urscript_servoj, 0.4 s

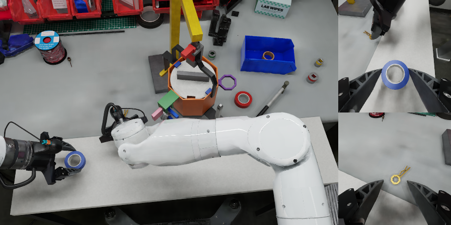R joints 12 -89 -18 -88 148 13 -58, 492 176 29, 54 22 -81, 37 -93 -1, 51. L joints -23 -1 23 -95 -39 16 -79, 370 306 54, 14 -57 -81, -97 -25 0, 58. Camera 94 51 899, 44 -4 -90, -8 -100 0
servoj([0.2011, -1.5556, -0.3095, -1.5297, 2.5872, 0.2232, -1.0200]) # right
rq_move(83) # right
servoj([-0.3954, -0.0176, 0.3975, -1.6495, -0.6760, 0.2751, -1.3752]) # left
rq_move(62) # left

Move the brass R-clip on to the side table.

servoj([0.2498, -1.4824, -0.2799, -1.7248, 2.6289, 0.2118, -1.0656]) # right
rq_move(81) # right
rq_move(198) # left
